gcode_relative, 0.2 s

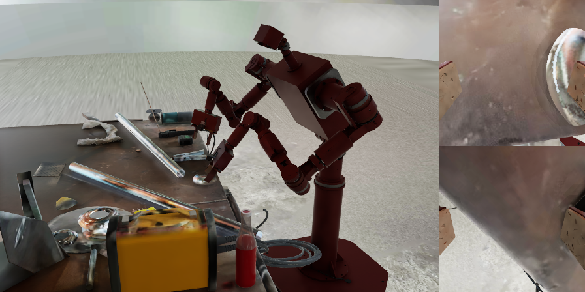R 328 -421 43, 25 -1 -97, 62 -77 17, 74. L 456 68 70, 54 -18 -82, -32 -95 0, 74. Camera 993 1680 812, -32 -88 -34, -94 34 0

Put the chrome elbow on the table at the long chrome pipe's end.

T2 G91 G1 X-4.5 Y-23.3 Z6.7
